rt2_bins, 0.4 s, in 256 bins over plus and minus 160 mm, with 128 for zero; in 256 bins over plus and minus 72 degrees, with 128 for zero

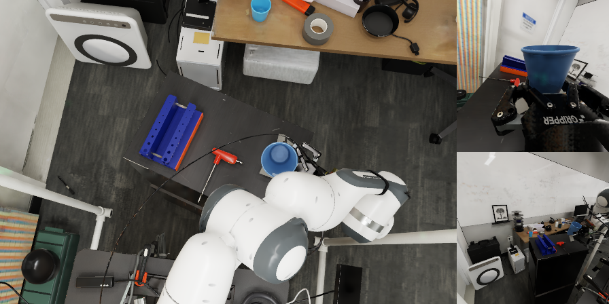R 525 -173 122, 43 91 0, 86 -40 32, 74. Camera 244 -86 1257, 23 4 -97, 16 -99 0

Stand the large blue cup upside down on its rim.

0 128 128 128 93 65 139 157
